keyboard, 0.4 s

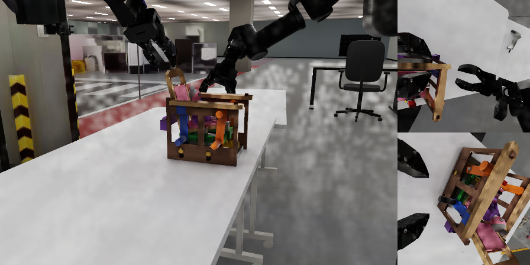R 46 209 1093, -33 71 -62, -92 -38 6, 63. L -87 55 926, 38 69 61, 92 -25 -29, 25. Camera 318, 0 27 96, 100 0 0

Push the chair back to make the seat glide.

L> d15 f15 w11 x1
